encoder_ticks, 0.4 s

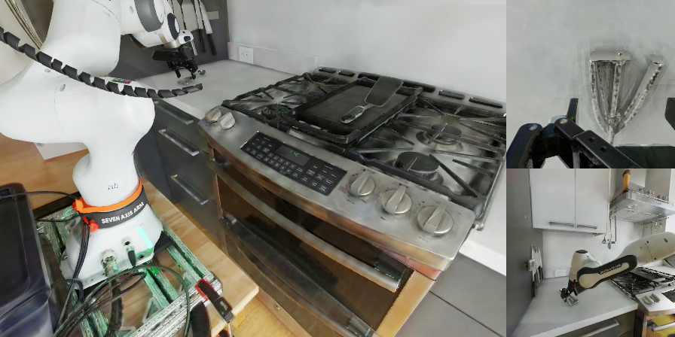R joints 51 50 -2 -64 -9 132 28, 562 629 24, 29 15 -95, -44 90 0, 83. Camera -56 -513 371, 55 60 -59, 73 -69 -2
2626,2613,2029,1314,1941,3550,2367,83

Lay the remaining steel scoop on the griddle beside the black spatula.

2630,2616,2021,1297,1930,3584,2370,79
